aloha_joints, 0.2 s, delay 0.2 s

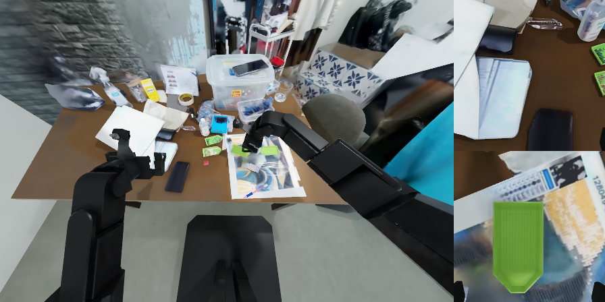R joints -35 20 46 -75 -36 38 69, 559 -63 77, 12 32 -94, 96 -29 2, 83. L joints -18 -13 12 132 17 0 -65, 421 280 202, 77 1 -64, 0 -100 -1, 99. Torso joints 36. Base. Camera 219 23 590, 50 0 -87, 2 -100 0
[-0.314, -0.220, 0.203, 2.297, 0.292, -0.002, -1.133, 0.99, -0.619, 0.341, 0.807, -1.317, -0.627, 0.669, 1.213, 0.83, 0.036, 0.000, 0.000, 0.000]

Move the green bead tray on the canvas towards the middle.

[-0.314, -0.220, 0.203, 2.297, 0.292, -0.002, -1.133, 0.99, -0.606, 0.293, 0.824, -1.243, -0.551, 0.659, 1.130, 0.84, 0.036, 0.000, 0.000, 0.000]
